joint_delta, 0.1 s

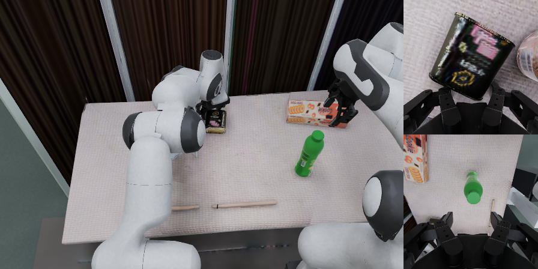R joints -5 -22 -12 -134 11 108 27, 412 -321 344, 1 26 -97, -100 1 0, 66. L joints -7 55 -15 -77 15 129 91, 696 20 23, -2 -1 -100, -31 95 0, 55. Camera -263 142 1229, 58 -5 -81, -9 -100 0

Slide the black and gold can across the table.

L499406494333514578482499
